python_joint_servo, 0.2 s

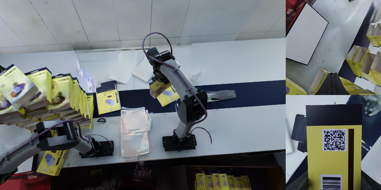R joints 22 97 96 -83 24 74, 325 -190 244, 24 -34 -91, -80 -59 1, 44. L joints 113 87 71 -42 33 -30, -63 622 222, 33 62 -72, 59 46 67, 0. Camera -145 -22 968, 46 -3 -89, -8 -100 -1
right.servo_j([0.381, 1.695, 1.681, -1.451, 0.417, 1.285])
right.gripper.move(0.044)
left.servo_j([1.978, 1.514, 1.232, -0.739, 0.577, -0.530])
left.gripper.move(0.000)

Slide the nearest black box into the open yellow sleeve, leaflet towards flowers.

right.servo_j([0.381, 1.692, 1.680, -1.450, 0.414, 1.284])
right.gripper.move(0.033)
left.servo_j([1.935, 1.595, 1.198, -0.756, 0.518, -0.517])
